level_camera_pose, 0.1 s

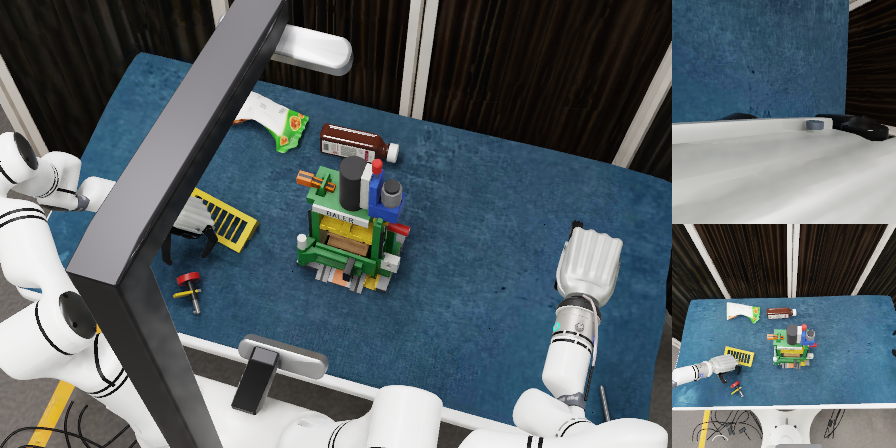R 365 1221 639, -14 84 52, 27 -47 84, 50, tips -14 69 142, -26 134 141, -27 81 80, -45 84 77, -63 89 72. L -278 1441 757, -6 84 -54, 87 31 39, 56, tips 12 67 143, 25 138 142, 30 85 81, 49 88 78, 67 93 74. Camera 1502, 0 87 50, 100 0 0
R591805410486584552527453584050t500500500i500500500m500500500r500500500l500500500 L431860439494584446587531539056t500500500i500500500m500500500r500500500l500500500

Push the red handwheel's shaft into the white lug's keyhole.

R591805410486584552527453584057 L432859439495584447587530539062t500501500i500499500
